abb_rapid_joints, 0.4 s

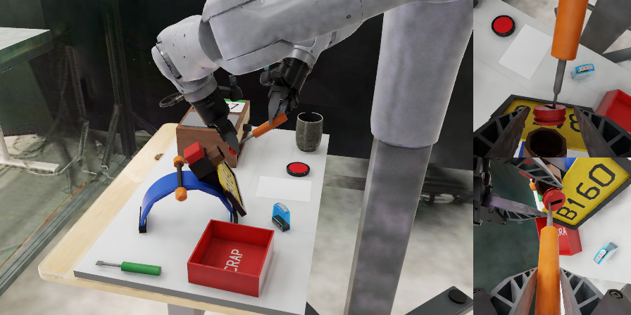R joints -92 -26 50 -124 131 22 -28, 265 -50 251, 20 71 -68, -24 -64 -73, 20. L joints 22 -75 7 -64 -9 -14 -74, 355 -13 197, -37 -22 -90, -53 85 1, 47. Camera 131 865 680, 20 -85 -49, -97 -23 0
T_ROB_R: MoveAbsJ [-91.5,-26.4,50.1,-123.8,130.5,22.3,-28.2], vmax, fine, tool0;
T_ROB_R: g_MoveTo 19.8;
T_ROB_L: MoveAbsJ [21.8,-74.9,7.3,-63.5,-9.0,-14.0,-74.3], vmax, fine, tool0;
T_ROB_L: g_MoveTo 47.0;

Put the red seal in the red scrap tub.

T_ROB_R: MoveAbsJ [-91.7,-26.3,50.1,-123.8,130.5,22.3,-28.1], vmax, fine, tool0;
T_ROB_R: g_MoveTo 0.0;
T_ROB_L: MoveAbsJ [20.8,-75.2,9.3,-63.6,-10.5,-13.9,-73.0], vmax, fine, tool0;
T_ROB_L: g_MoveTo 0.0;
